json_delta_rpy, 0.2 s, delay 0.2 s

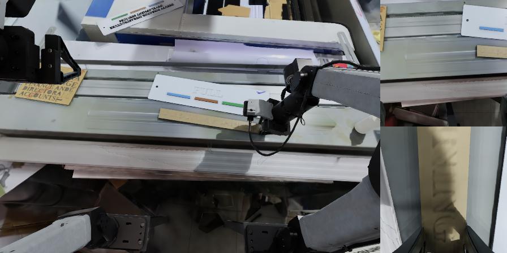R 315 -202 15, 0 24 -97, 99 -13 -3, 34. L 269 270 323, 49 -2 -87, -3 -100 1, 98. Camera 57 3 565, 42 4 -91, 5 -100 -3

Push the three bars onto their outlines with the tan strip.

{"right": {"position": {"x": -0.1, "y": 0.3, "z": -0.3}, "grip": 0.00}}
